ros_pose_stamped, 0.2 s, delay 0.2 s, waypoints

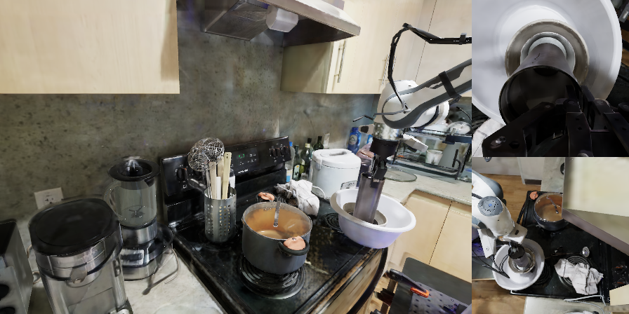R 337 -215 250, 1 0 -100, -34 94 -1, 7. Camera 206 675 574, 63 -71 -31, -74 -67 3
pose: {position: {x: 0.3365, y: -0.2147, z: 0.2503}, orientation: {x: -0.174, y: 0.985, z: -0.002, w: 0.005}}
gripper: {position: 0.0075}

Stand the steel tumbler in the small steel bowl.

pose: {position: {x: 0.3352, y: -0.2132, z: 0.2143}, orientation: {x: -0.179, y: 0.984, z: 0.000, w: 0.000}}
gripper: {position: 0.0000}
